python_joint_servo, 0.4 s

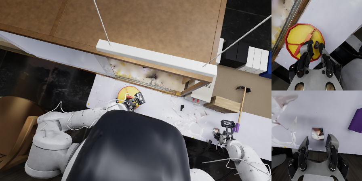R joints -22 11 -24 -96 -9 -6 16, 219 -555 10, 34 3 -94, 10 -99 0, 59. L joints 74 -57 -30 -126 74 15 -71, 256 35 74, 36 -31 -88, -76 -64 -9, 18. Camera 183 0 1027, 17 4 -98, 25 -97 0
right.servo_j([-0.382, 0.200, -0.413, -1.670, -0.164, -0.111, 0.281])
right.gripper.move(0.059)
left.servo_j([1.294, -0.994, -0.527, -2.191, 1.297, 0.266, -1.237])
left.gripper.move(0.018)

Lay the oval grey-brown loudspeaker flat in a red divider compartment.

left.servo_j([1.307, -0.988, -0.523, -2.135, 1.290, 0.251, -1.172])
left.gripper.move(0.000)
